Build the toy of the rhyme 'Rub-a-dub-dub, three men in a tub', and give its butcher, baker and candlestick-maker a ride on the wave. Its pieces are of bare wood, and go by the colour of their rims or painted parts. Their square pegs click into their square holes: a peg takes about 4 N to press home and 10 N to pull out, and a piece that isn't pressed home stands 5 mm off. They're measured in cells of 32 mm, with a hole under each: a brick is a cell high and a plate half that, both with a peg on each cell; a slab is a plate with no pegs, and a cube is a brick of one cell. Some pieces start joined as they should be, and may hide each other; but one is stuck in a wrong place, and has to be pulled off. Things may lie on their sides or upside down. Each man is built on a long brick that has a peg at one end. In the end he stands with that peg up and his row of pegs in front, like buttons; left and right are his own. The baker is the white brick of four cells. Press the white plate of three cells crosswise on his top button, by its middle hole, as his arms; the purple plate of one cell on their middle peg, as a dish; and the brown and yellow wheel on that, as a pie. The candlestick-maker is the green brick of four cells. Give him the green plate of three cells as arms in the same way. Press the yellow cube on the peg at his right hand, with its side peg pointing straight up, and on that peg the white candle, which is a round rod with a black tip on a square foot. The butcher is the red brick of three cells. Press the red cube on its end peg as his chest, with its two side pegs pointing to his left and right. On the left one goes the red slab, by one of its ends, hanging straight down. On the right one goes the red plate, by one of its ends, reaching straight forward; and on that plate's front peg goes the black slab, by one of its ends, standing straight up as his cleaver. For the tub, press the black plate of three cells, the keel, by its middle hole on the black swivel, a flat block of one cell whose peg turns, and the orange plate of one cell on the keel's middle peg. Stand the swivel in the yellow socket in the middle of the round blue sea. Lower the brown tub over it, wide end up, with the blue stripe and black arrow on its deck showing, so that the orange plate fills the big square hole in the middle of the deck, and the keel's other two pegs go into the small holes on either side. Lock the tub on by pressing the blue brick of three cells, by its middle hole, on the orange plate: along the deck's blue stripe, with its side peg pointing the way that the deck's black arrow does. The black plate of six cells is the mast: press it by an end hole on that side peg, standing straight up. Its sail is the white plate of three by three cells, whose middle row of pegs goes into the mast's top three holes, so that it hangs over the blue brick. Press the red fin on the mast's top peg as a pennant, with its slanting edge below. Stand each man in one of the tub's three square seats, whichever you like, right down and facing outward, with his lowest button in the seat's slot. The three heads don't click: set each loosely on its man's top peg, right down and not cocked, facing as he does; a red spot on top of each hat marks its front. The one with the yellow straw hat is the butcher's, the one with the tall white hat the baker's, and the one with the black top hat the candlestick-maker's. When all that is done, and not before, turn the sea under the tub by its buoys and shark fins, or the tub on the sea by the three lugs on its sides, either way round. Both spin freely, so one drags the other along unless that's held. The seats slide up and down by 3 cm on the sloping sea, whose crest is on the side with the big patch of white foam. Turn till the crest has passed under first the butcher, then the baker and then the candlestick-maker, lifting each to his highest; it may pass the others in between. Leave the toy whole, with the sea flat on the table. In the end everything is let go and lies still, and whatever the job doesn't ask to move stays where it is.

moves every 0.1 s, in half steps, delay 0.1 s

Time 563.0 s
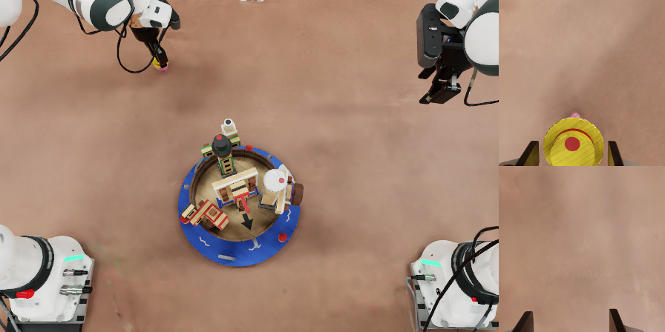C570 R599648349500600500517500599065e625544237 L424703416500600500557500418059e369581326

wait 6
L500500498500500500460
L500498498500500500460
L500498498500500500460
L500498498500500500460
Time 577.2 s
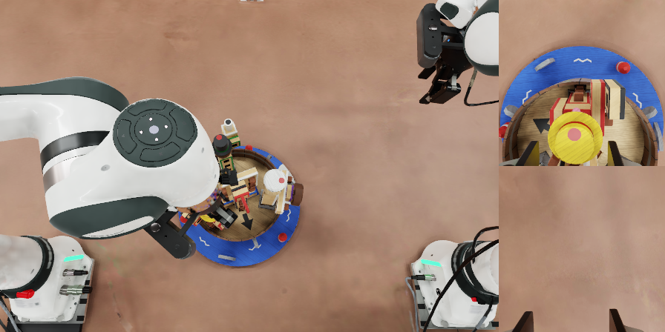C570 R599648349500600500517500599065e625544237 L477648282500600500423500564059e368544247

L496464498e486500504
L496478498e490500506
L496488496
L496490498
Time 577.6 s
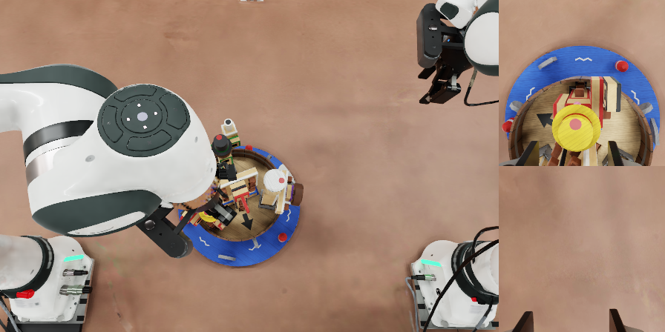C570 R599648349500600500517500599065e625544237 L477643282501600500423501564059e366544246

L496492498
L496492498
L498492498
L500492500
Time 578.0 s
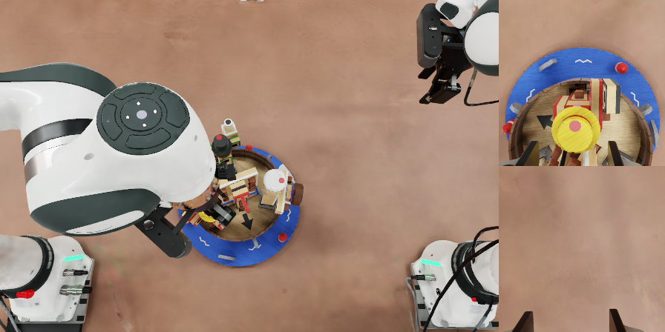C570 R599648349500600500517500599065e625544237 L477643281500600499423501564059e366544247

L500496500
hold
hold
hold
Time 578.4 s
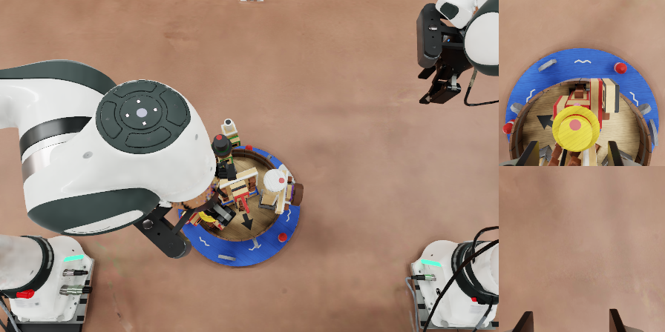C570 R599648349500600500517500599065e625544237 L477642281500600499423500564059e366544247

hold
L500492500
L500482500
L504458508496486500500
L508438514494474500500
L517424532492456502480
L525418545488444502481
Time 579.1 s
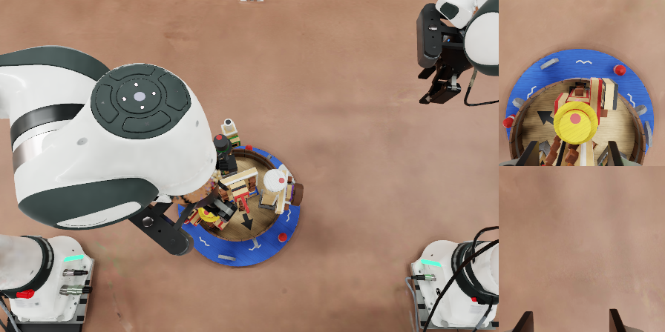C570 R599648349500600500517500599065e625544237 L477637282499600498418500558058e366544247

L535434563486432504482
L546454577482424506500
L556480581478420508500
L564498583476418508500
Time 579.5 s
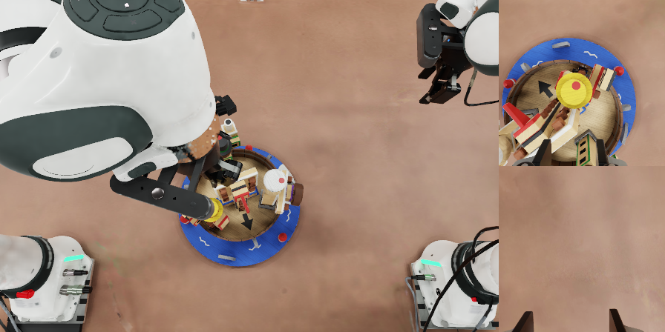C570 R599648349500600500517500599065e625544237 L478625292499600495403500526039e368543250

R498490498500498500500 L566506581474418511500
R494482498502496498500 L566508577474418511500
R484454496502490498500 L562506573474420513500
R474428495502484498500 L559504571476420512500
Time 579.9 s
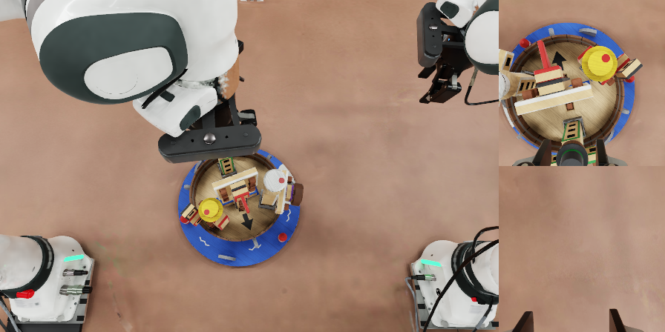C570 R599647349500600500516500599065e625544237 L484624304497599487402495483039e378544260

R454404487504476496478 L557506569476418512500
R436388483506470496478 L557510569476418512500
R405408472506464494479 L555516567476418514500
R383432462506460494495 L555520565476420514500
